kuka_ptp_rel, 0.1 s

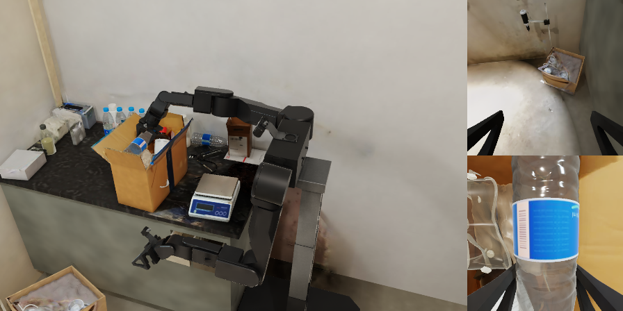R joints -88 16 75 -28 -19 66 18, 805 -163 271, 41 29 -86, 91 -3 42, 59. L joints 7 -8 0 86 -1 1 -35, 614 274 24, 84 11 -52, 3 -99 -16, 99. Torso joints 20. Base. Camera -104 1257 1301, 26 -78 -56, -95 -32 0

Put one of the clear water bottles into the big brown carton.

R: PTP_REL {A1 0.86, A2 -1.09, A3 -0.29, A4 1.83, A5 2.54, A6 -0.08, A7 -3.02}
R: GRIP(54.3)
SET_base({forward 0.0, left 0.0, turn_left 0.05})
